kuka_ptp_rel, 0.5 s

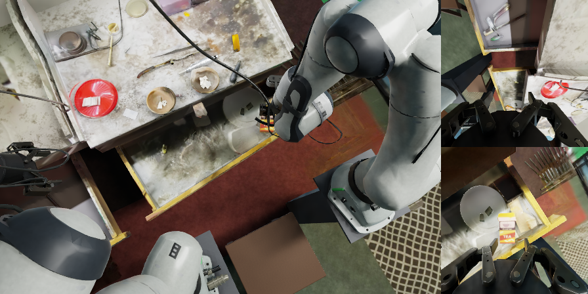R joints 10 36 1 -155 -1 192 40, 350 -230 -104, 3 0 -100, -47 -88 -2, 68. L joints 45 4 -11 -131 -23 120 -44, 420 491 168, 2 -41 -91, 100 3 0, 88. Camera 68 143 1021, 23 -11 -97, -44 -90 0

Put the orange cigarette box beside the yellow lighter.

R: PTP_REL {A1 0.43, A2 0.60, A3 0.11, A4 0.37, A5 0.13, A6 0.33, A7 0.08}
R: GRIP(67.6)
L: GRIP(87.4)
